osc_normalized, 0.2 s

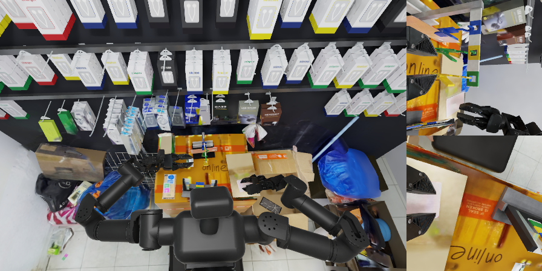R 268 -214 63, 19 46 -87, 91 25 33, 29. L 379 87 148, 17 -95 -26, -98 -18 0, 30. Camera -81 25 1275, 48 -1 -88, -1 -100 0

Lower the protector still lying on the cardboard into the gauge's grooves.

[-0.012, -0.160, 0.005, 0.092, -0.190, 0.063, 0.41, 0.000, 0.000, 0.000, 0.000, 0.000, 0.000, 0.42]
